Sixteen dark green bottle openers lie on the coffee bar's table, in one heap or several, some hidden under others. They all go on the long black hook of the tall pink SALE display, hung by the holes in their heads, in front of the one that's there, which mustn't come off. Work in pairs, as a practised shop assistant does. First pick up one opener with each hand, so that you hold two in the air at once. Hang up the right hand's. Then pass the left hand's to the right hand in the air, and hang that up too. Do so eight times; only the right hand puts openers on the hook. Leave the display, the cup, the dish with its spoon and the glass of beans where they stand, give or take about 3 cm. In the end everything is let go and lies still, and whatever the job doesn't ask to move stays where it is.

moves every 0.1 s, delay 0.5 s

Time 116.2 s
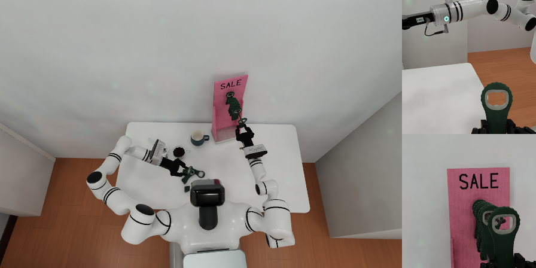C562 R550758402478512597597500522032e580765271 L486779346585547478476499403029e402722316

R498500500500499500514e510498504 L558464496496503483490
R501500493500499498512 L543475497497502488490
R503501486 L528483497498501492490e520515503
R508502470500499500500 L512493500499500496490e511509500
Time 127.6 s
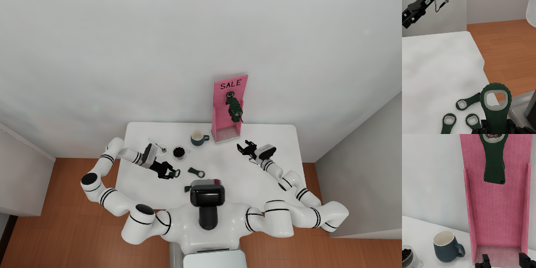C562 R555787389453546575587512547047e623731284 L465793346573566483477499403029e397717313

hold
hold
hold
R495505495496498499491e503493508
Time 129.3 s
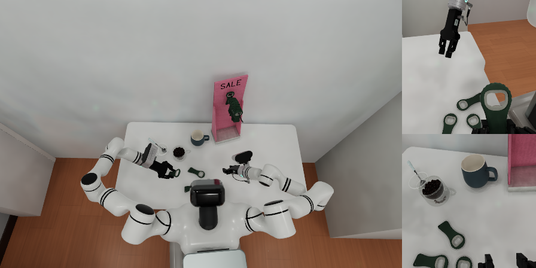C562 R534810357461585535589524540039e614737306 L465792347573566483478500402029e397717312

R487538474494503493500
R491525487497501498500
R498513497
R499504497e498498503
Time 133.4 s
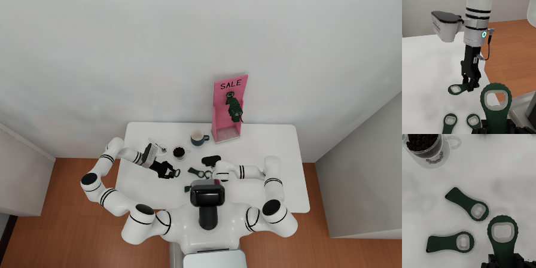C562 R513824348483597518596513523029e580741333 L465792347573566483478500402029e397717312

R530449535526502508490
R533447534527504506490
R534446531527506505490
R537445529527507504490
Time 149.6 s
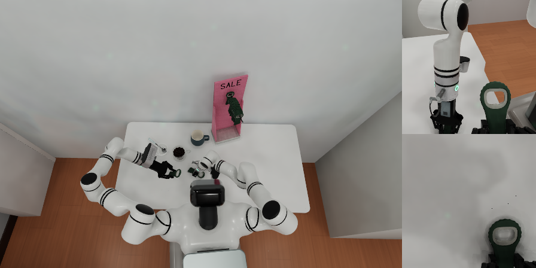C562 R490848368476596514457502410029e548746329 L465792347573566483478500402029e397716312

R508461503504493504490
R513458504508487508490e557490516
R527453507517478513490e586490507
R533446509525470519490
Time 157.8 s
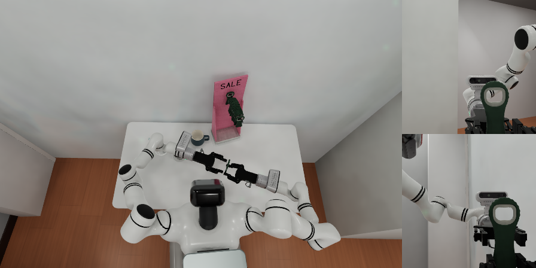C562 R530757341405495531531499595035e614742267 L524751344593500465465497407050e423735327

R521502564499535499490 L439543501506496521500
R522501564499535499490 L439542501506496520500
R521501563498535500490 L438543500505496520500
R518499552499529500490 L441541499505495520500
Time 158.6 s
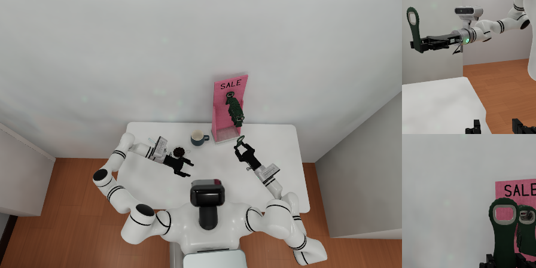C562 R547759377447499585585500553035e600749255 L485778346586545475473498404050e404723318

R500499501 L493504498
L498501499
L497501499
L497501499
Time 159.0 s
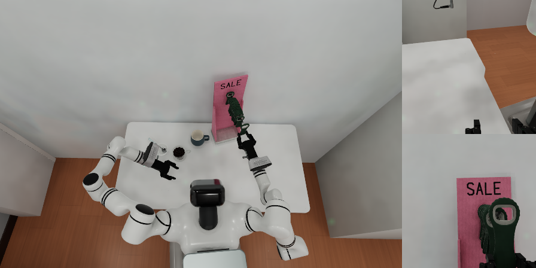C562 R552759391471500596596500529035e589758259 L467791347575564482477500403050e398719313

L497501499
L498501499
hold
hold
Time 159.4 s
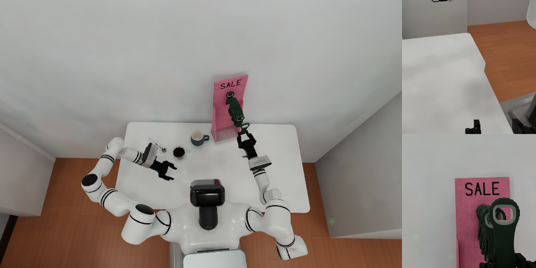C562 R552759391472500596596500528035e588758259 L465792347574566483477500403050e398718312

R498500504
R496500507
R494503515499501500490
R492505520
R491506521
R493507521
R495505516
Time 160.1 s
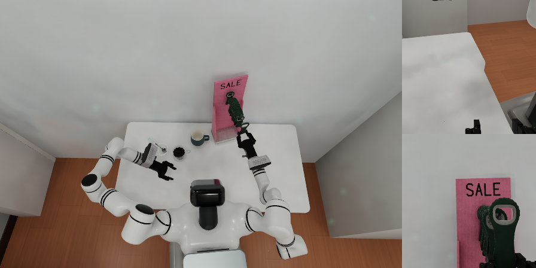C562 R552758392472500596596500528035e589759261 L465792347573566483478500403050e398718312

R495503511
R498501506
R499501502
R500501500500501501514
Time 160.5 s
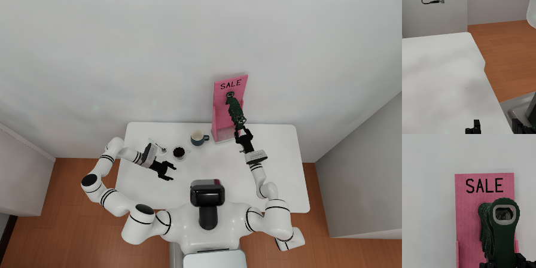C562 R549761399473501596596500527035e588761268 L465792347573566483478500403050e398718312

R500501500500501500514
R503502496499501500512
R504503492
R506505484
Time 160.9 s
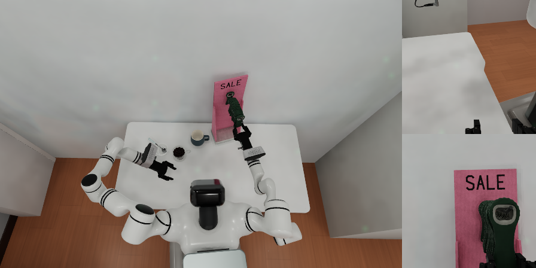C562 R548762403472501596596500528035e587763272 L465792347573566483478500403050e398718312

R507507478
R508518476
R508527476
R508528483
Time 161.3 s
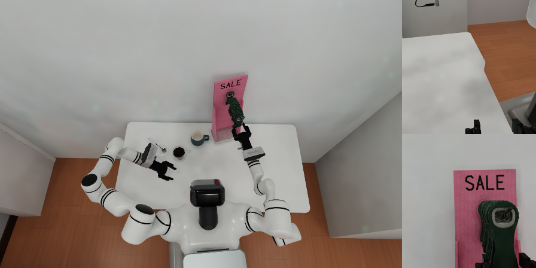C562 R548762402473501596596500527047e586763270 L465792347573566483478500403050e398718312

R505520489
R502509496
R501503499e501499500
Re504499500
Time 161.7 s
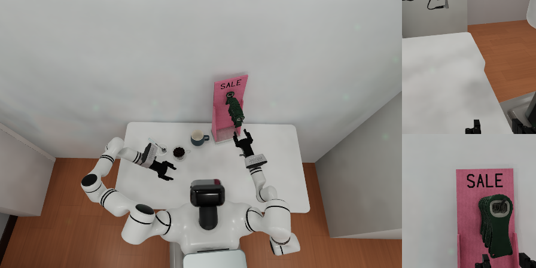C562 R550766394473501596596500527047e582762262 L465792347573566483478500403050e398718312

hold
hold
hold
hold
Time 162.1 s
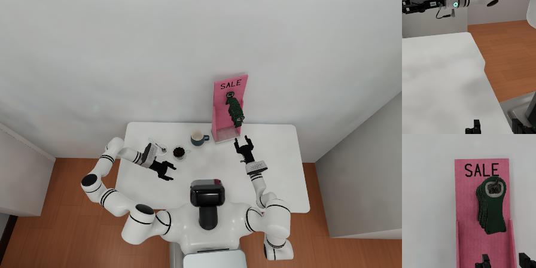C562 R552773390473501596596500527047e576761258 L465792347573566483478500403050e398718312

hold
hold
hold
hold
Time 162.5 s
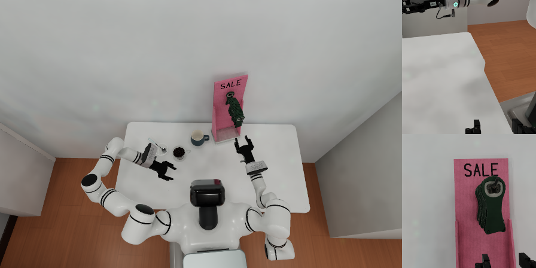C562 R552773390474501596596500526047e577761258 L465792347573566483478500403050e398718312

hold
hold
hold
hold
hold
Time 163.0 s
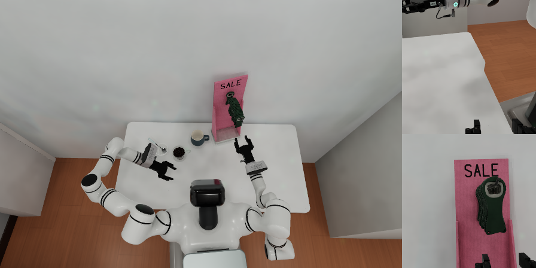C562 R552773390473501596596501527047e577761258 L465792347573566483478500403050e398718312

hold
hold
hold
hold
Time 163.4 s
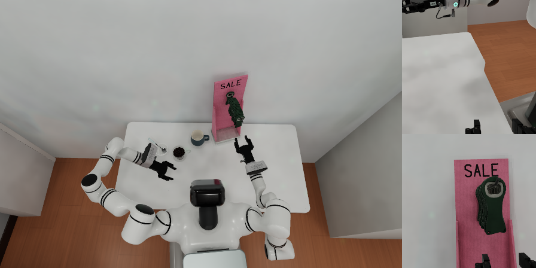C562 R552773390474501596596501526047e577761258 L465792347573566483478500403050e398718312

done
